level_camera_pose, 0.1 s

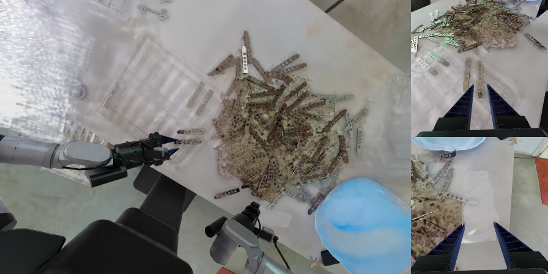R 227 715 -466, 61 76 -20, -30 0 -95, 68. L -112 700 -156, 77 64 4, 5 1 -100, 34. Camera 756, 0 98 -18, 100 0 0
R557679133561576480470500405068 L472675211577564504505501400034

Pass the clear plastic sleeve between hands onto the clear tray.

R556678134561576480469500405026
